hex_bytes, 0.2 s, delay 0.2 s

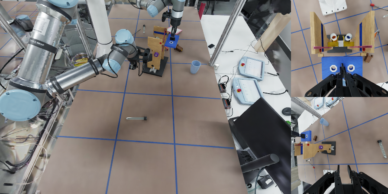R -54 662 727, 13 89 43, -24 45 -86, 31. L 215 695 1058, -1 100 0, 31 0 95, 7. Camera 1008, 0 82 58, 100 0 0

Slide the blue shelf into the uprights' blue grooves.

800800800800800800A728467FF802800800800FF8
